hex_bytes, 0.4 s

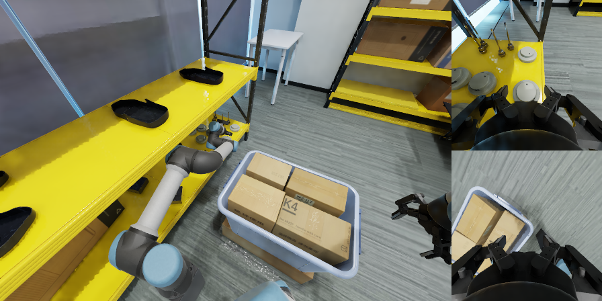R 489 475 161, 0 100 1, 11 1 -99, 85. L 4 929 1125, 28 73 63, 92 0 -40, 85. Camera 487, 1 71 70, 100 -1 0

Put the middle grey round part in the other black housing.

8008008008008008000038047FE7FF800800800000
